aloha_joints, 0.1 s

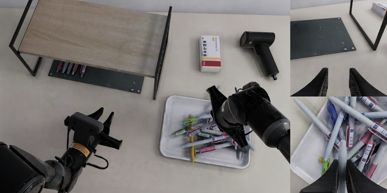R joints 21 101 -63 -3 48 84, 328 -187 110, 19 3 -98, -85 -50 -18, 9. L joints -35 116 -22 -12 -64 -2, 336 124 78, 85 -34 -40, -37 -93 0, 26. Camera 81 0 877, 37 2 -93, 5 -100 0
[-0.617, 2.027, -0.375, -0.217, -1.124, -0.035, 0.26, 0.368, 1.759, -1.099, -0.061, 0.833, 1.461, 0.09]

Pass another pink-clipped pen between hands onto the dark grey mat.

[-0.917, 1.971, -0.352, -0.421, -1.132, -0.015, 0.27, 0.415, 1.722, -1.100, 0.043, 0.874, 1.241, 0.00]
